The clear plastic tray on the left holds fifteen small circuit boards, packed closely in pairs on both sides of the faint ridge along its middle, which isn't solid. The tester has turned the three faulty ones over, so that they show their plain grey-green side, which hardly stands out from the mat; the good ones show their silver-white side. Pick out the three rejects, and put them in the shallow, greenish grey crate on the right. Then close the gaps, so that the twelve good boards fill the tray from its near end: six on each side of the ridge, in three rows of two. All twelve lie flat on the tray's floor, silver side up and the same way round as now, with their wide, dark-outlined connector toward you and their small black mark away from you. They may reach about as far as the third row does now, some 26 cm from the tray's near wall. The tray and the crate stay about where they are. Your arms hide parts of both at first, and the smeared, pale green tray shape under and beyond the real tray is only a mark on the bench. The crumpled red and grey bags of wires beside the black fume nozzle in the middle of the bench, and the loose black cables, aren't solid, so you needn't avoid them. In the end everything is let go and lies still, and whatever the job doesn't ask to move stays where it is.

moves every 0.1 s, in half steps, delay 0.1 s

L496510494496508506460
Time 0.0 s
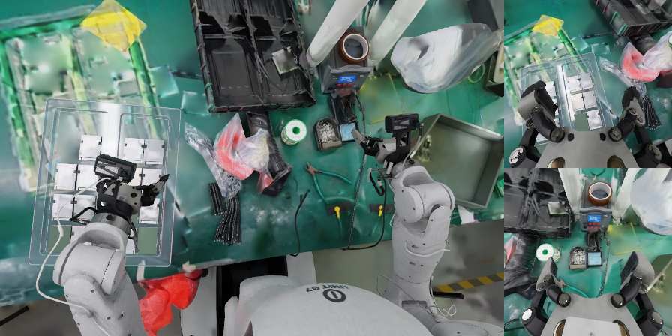C580 R611693296489556582599498515121e628689173 L462688267520558579597502474120e470676146

L493520486491516512460
L485532477487524515470
L481540473485528517489
L477542471483528521500
L479542471483528521500
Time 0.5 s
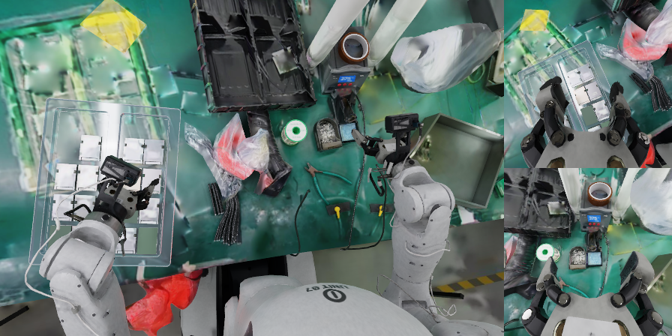C580 R611693296489556582599498515121e628689173 L460696262527569567588511453078e460672145

L479540473485528519500e430452491
L481542471485528519500e424444491
L481546467483528519500
L483546467483528519500
L483544471483528519500e440446509
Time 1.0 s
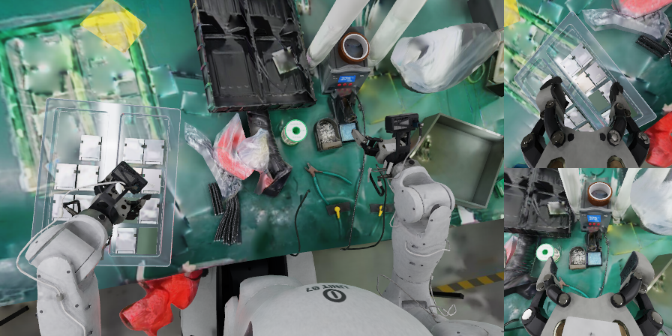C580 R611693296489556582599498515121e628689173 L455706255529581550570518431078e445662146

L485542471483530519500e433436511
L481544467483530521500
L483544467483530519500
L483542471483528517500e455450524
L483540475485528519500e449440530
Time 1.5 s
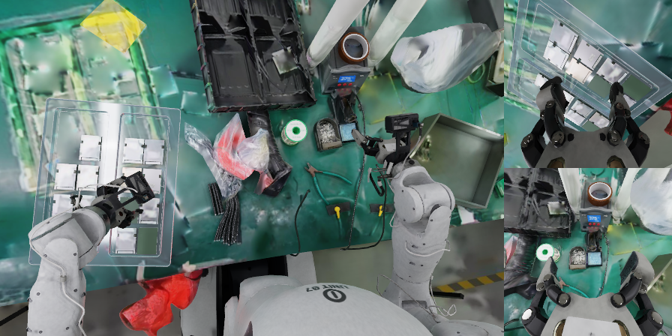C580 R611693296489556582599498515121e628689173 L451715248525591532546518413078e434651150

L481544469483530521500
L485546467483530519500
L485544473483530519500e462446546
L487540475485528517500e464446550
L489526483491516512500
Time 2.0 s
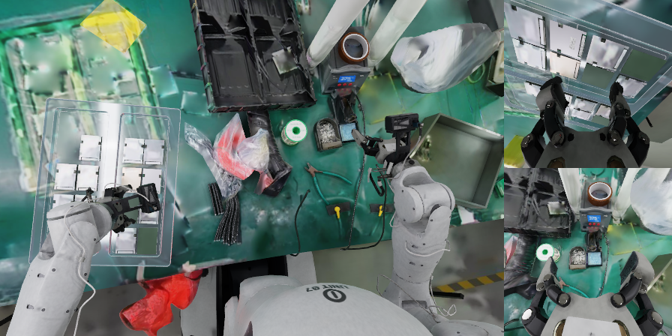C580 R611693296489556582599498515121e628689173 L447726241513598513518511402078e424638160

L493522486492512510500
L494522490492514510500e480458545
L492520492492514510500e478452549
L490516490494512510500
L494512494496510506500
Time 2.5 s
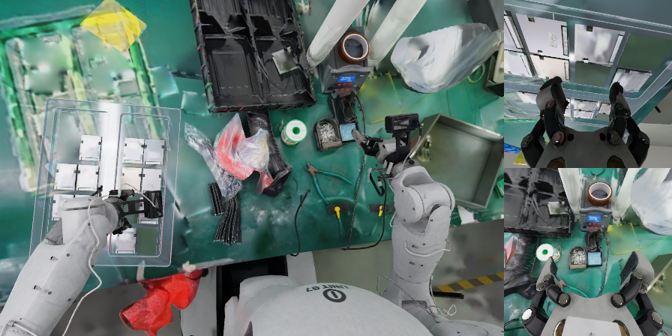C580 R611693296489556582599498515121e628689173 L445731239507600507508506400078e420631169

L496510496496510506500e495488526
L498512498494512508500e497492528
L496512498492514510500
L498510502494514508500
L502508502498508504500e501504516
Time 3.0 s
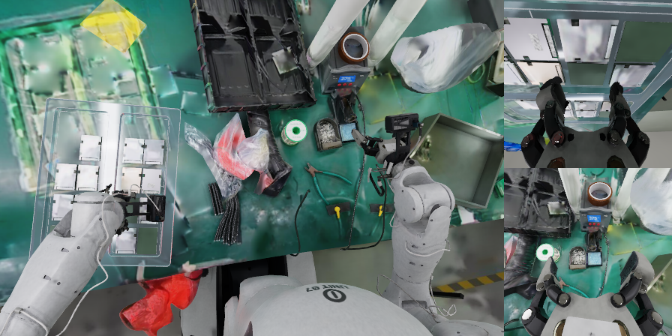C580 R611693296489556582599498515121e628689173 L445734238501600500496500400078e420632173

Le497494512
hold
hold
hold
L500510500
L500520500
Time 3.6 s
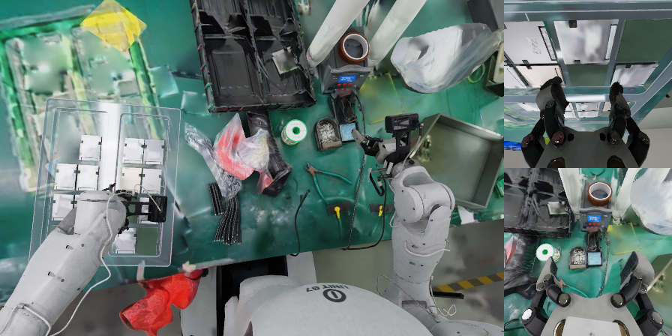C580 R611693296489556582599498515121e628689173 L444735238500600500495500400078e420632175

L502524498
L502514498e497492516
L502510498e495484520
L494508500
L498512500
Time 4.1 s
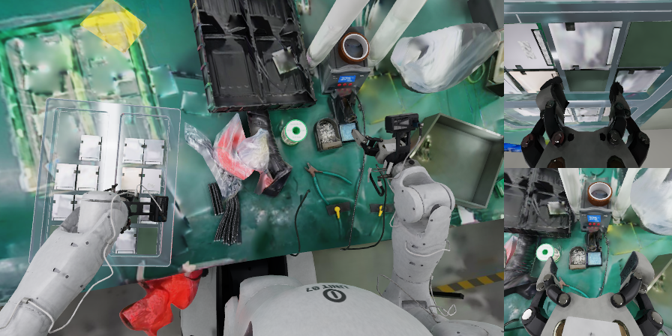C580 R611693296489556582599498515121e628689173 L445738238500600500495500400078e420633176

L500514502
L502514500e499498514
L502512500e497492516
L496504500500500502479
L498500502500500500479
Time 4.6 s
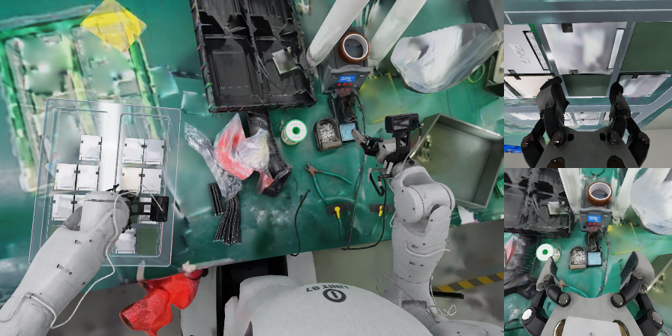C580 R611693296489556582599498515121e628689173 L445741238500600500495500400072e420633178

L498500500500500500487
L498500500500500500487
L498500500500500502487
hold
hold
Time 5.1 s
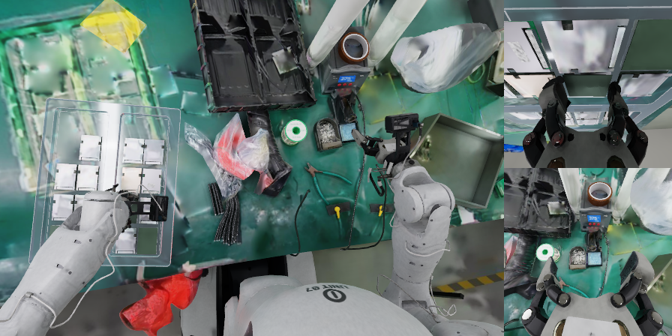C580 R611693296489556582599498515121e628689173 L444741238499600500495500400072e420633178

hold
hold
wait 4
R492498490496496508460 L502480500
R483494481489492516460 L502460500
R481488475487492519467 L516444507500502490490
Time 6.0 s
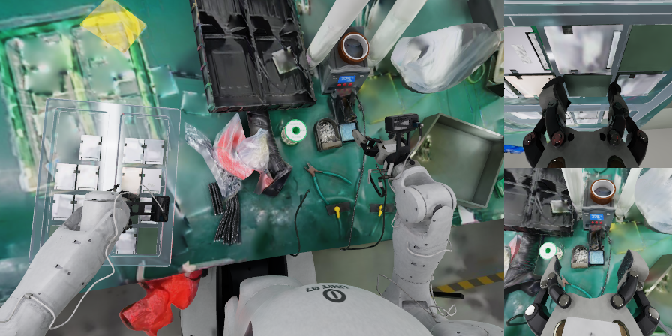C580 R609694294483559579598504518089e628689173 L445738237500600499495499400072e419630178

R479484475489492522487 L534440508501500480490
R483486479491492518500 L534448508501500482490
R485488479489492518500e520494505 L538456508501500482490
R481488475489492520500e530492505 L552456508499500478490
R487488477489492516500 L548460510501500480490
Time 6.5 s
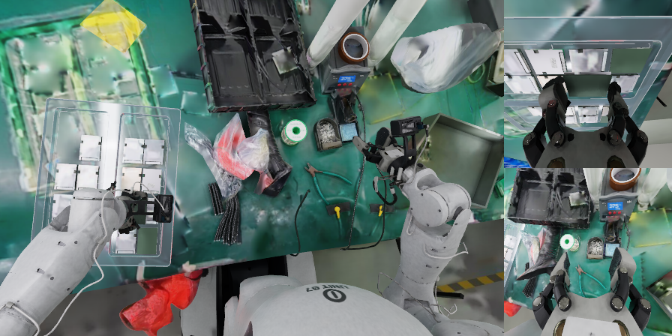C580 R603691287466562571594524524077e630688175 L456725238519598498495499400072e418621178

R485490477489492518500 L549460514503500478490
R483488477489492520500e534488502 L556460512501498476490
R483492477489492518500e546484498 L550464512501498480490
R487496475487492513500 L552464510501500480490
R483494473485492517500 L558460511501500478490
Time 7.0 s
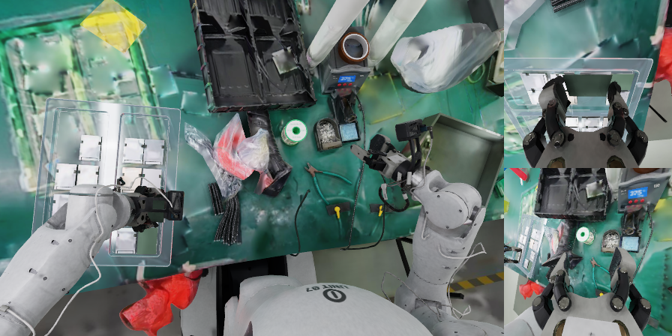C580 R597688281450562560586542528077e637686175 L470716240538593499496500400072e418619179

R485492479489492518500e534486498 L554462512501500480490
R483492479489492518500e544480494 L554464510501500478490
R483498473485492517500 L559460513501500476490
R481496475487492517500 L554464510501500478490
R483494477489492518500e528484493 L556462512501498478490
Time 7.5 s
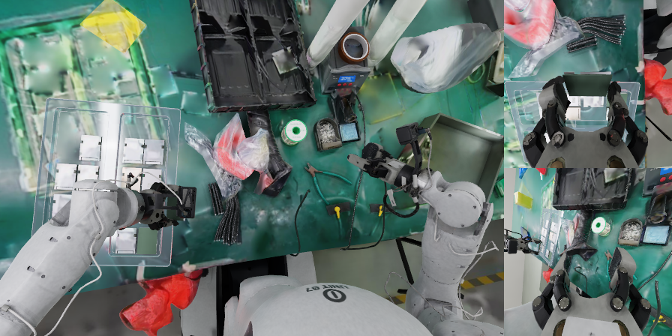C580 R592686274436558549576559529077e643684174 L485707242555583499497500400072e418621179

R481492475487492519500e540480492 L560462511501498476490
R485500475487492515500 L554464510503500478490e502508508
R483496475487492517500 L554464510501500478490e502510510
R479494473485490519500e524484495 L558462511499500478490
R483492477487492517500e536478494 L556464508501500478490
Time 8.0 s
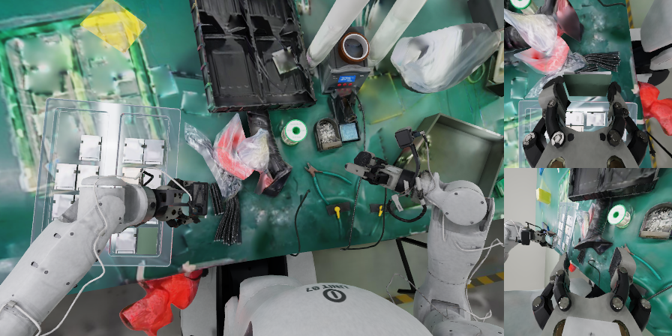C580 R586683268422550538561574528077e647681173 L499698244571570499498501400072e418625181

R485498475487492515500 L556466508501500478490
R479496471487490519500 L562464509499498476490
R479496475487492517500e522484493 L556466508501498478490
R479494477487492517500e532478495 L556468508501500478490
R479498473485490517500 L564468507499500476490
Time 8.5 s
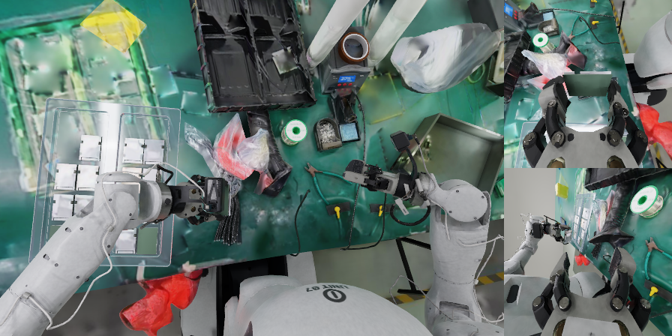C580 R580680260411539525545587523077e652678172 L516689246585553499498501400072e420633183

R481498475487492517500 L558472509499498478490e509524518
R479494477487492517500e514488497 L558474509501498478490e509522518
R475494475487490519500e522484501 L562472507501500476490
R479500477487490515500 L558476507499500478490
R477498479487492517500 L560480509499498480490
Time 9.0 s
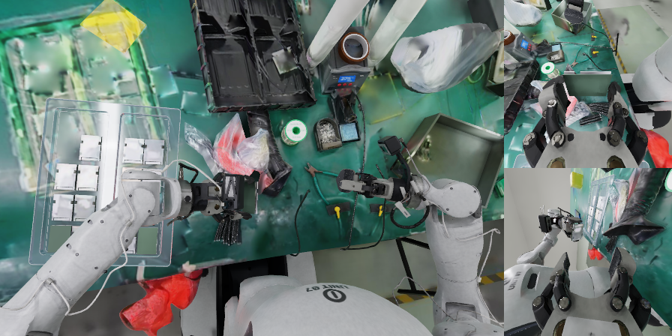C580 R575678255405528515530594517077e655676172 L530682247593537499499501400072e424642187

R473492479487490519500 L566480509499498476490
R473494479487490519500e510492506 L560482505499498478490
R471494485487492519500e514490509 L560488505499498478490e525536519
R471500483485490517500 L566490503499498476490e531540523
R473498485489490518500 L562492503499500480490
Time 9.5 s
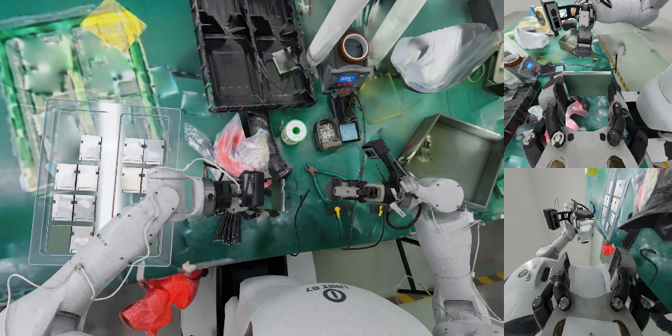C580 R568676250401512505512599507077e654676173 L546678248599517500500501400072e431653191

R472498493491494516500 L556494504499500482490
R474498499491496512500e501500516 L550496506501498482490
R476498499494496510500e509494518 L542498504499498484490
R484502497496494506500 L532502501499498488490
R486502497496496506500 L524502503498498492490e513510513
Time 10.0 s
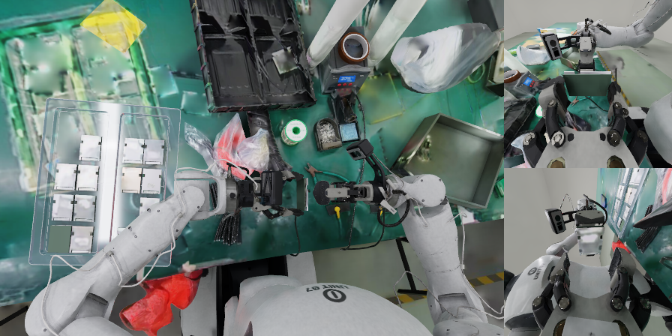C580 R562676249400502499502600501077e653677176 L559676249600502501501500400072e438662194

R488500499 L520504501e507502516
R490500500e510494506 L516502503
R492500502e514490509 L514500503
R494502500 L512502505
R494500500 L512502503
